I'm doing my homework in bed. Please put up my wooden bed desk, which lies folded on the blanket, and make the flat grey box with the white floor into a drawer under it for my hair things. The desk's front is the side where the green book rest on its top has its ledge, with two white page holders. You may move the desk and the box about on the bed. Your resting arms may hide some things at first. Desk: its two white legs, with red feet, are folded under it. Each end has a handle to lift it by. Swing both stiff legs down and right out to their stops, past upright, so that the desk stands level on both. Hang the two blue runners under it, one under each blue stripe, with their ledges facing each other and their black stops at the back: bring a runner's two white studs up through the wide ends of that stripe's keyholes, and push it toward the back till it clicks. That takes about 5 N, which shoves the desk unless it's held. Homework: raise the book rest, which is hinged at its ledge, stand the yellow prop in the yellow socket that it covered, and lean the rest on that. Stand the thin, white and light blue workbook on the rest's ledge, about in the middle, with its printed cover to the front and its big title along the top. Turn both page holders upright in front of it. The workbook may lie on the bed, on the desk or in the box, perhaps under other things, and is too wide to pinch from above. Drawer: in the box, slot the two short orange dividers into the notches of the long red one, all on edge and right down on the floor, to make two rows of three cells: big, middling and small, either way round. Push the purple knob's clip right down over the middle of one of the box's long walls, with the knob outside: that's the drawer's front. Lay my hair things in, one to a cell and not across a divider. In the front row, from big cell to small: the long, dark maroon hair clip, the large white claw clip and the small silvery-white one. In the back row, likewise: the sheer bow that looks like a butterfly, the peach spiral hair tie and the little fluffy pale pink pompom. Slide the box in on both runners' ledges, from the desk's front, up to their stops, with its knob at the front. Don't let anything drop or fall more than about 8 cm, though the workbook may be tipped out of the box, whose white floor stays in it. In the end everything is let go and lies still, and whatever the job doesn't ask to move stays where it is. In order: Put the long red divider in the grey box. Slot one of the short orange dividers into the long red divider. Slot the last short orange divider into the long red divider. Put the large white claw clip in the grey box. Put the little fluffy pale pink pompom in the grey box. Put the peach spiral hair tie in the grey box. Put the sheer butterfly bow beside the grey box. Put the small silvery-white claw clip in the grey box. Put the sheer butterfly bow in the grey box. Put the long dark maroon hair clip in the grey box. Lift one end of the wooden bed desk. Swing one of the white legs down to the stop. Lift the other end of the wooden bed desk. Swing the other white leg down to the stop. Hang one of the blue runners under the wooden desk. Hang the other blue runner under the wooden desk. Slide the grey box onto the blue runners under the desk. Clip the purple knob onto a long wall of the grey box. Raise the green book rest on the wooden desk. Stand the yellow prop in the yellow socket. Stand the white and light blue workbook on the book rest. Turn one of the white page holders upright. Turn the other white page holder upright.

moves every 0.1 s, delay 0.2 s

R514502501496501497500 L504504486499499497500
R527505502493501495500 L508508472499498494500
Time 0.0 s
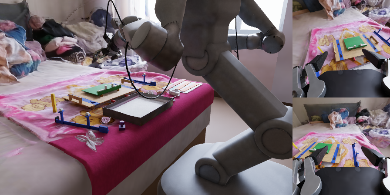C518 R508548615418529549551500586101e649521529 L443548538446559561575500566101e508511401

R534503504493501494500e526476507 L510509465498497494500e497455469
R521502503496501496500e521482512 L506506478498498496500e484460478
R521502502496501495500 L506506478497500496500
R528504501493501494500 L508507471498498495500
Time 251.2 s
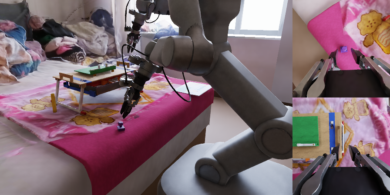C518 R473549622474594522563500578031e582480633 L472597481455588485468500595041e529519406

L497511498
L497509499e519504508
L497508500e524505510
L500509498
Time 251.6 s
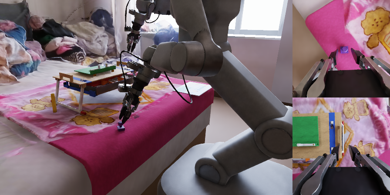C518 R473549622474594522563500578031e582480633 L471601481456588483464500593041e536522409

L498508498
L499507499e516503508
L499505500e520503510
L501503499500498500460
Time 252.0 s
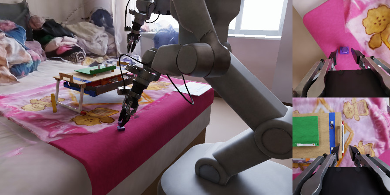C518 R473549622474594522563500578031e582480633 L470605480456588483464500593041e542523412

L499501499500499500460
L500500500500500500472
L500500500500500500481
L500500500500500500481
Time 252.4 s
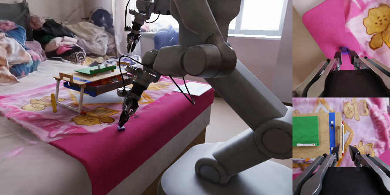C518 R473549622474594522563500578031e582480633 L470605480457588482463500593019e546523414

L500500500500500500481
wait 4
L499486500
L499473500
L491474503497507506490
L486483504494512511490e509496499
L489492505492514510490e513497501
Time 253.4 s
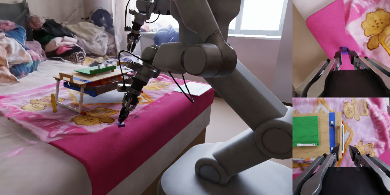C518 R473549622474594522563500578031e582480633 L468598480453586482466501594019e546523413

L493497504492513509490
L491496506492514510490
L491496506491514511490e503496497
L491496508491514511490e508497500
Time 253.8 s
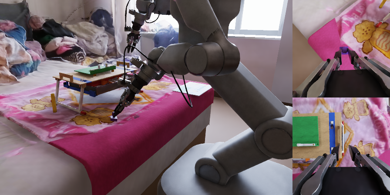C518 R473549622474594522563500578031e582480633 L463594482436575484485509599019e547521412

L495499507492513509490
L494497508492513510490
L493496509491514511490
L494496512491514510490e498498497
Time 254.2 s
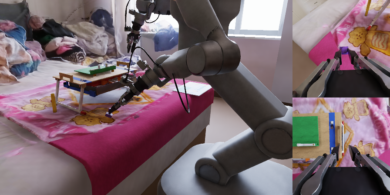C518 R473549622474594522563500578031e582480633 L458591485421561489502520598019e546520410

L493496513492514511490e499498498
L496497511492513510490
L496497512491514510490
L495495516491514511490
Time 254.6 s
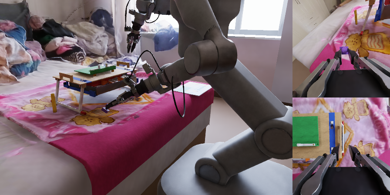C518 R473549622474594522563500578031e582480633 L455588490411546500517534592019e543519409

L496495517491514511490e489501498
L497496518492514511490e489501499
L498496516492513511490
L498496518491514511490
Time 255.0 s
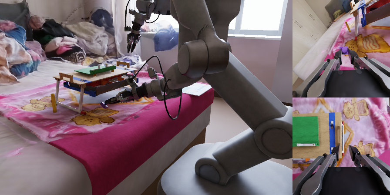C518 R473549622474594522563500578031e582480633 L454585497406531514528549583019e537519407

L499495520491514511490
L499495521491514511490
L500495522492514511490
L501495522492514511490
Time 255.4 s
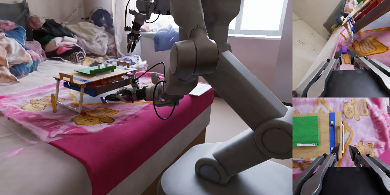C518 R473549622474594522563500578031e582480633 L453582506406518529534564569019e530519406

L502495523491514511490
L502495525491514512490
L502495525492514512490
L504495526492513511490
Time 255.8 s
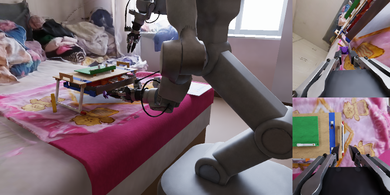C518 R473549622474594522563500578031e582480633 L454579515412507547535577553019e522519406

L504495527491513511490
L505494528491514511490
L505493528492514512490
L507493529492514512490
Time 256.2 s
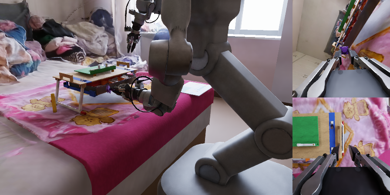C518 R473549622474594522563500578031e582480633 L457577527422501563530588536019e514520408

L507494531492513511490
L507494531492513511490
L509493532492514512490
L508493530492513511490
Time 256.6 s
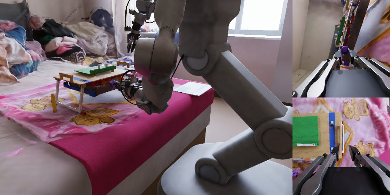C518 R473549622474594522563500578031e582480633 L460575540437498577520596520019e505519409

L507493527494510509490
L506493523496508507490
L504496513498505504490
L502496509498504503490
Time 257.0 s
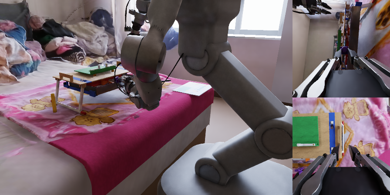C518 R473549622474594522563500578031e582480633 L464573551450498587509599507019e497518412

L504497511497504504490
L503495512498504504490
L503496510499504503490
L502497508498503502490
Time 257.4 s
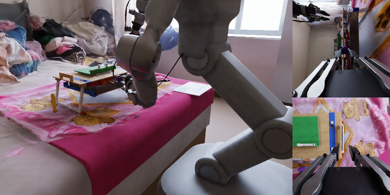C518 R473549622474594522563500578031e582480633 L465572555455499589505600504019e494518413

L502498507498503502490
L503496507499503503490
L502498507499503503490
L501498505
